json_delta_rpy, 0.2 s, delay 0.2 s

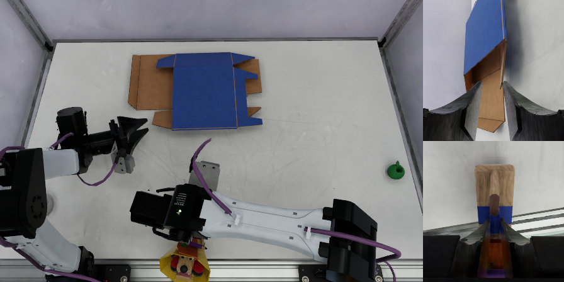R 118 42 115, 35 -6 -93, -21 -98 -2, 12. L 383 191 87, 32 -93 -20, -49 2 -87, 28. Camera -25 -3 869, 42 1 -91, 0 -100 -1

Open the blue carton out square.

{"right": {"position": {"x": -0.2, "y": 0.7, "z": -4.9}, "rotation": {"roll": 0.2, "pitch": 0.0, "yaw": 0.1}, "grip": 0.00}, "left": {"position": {"x": 0.3, "y": 0.2, "z": 0.3}, "rotation": {"roll": -0.1, "pitch": 0.0, "yaw": 0.1}}}
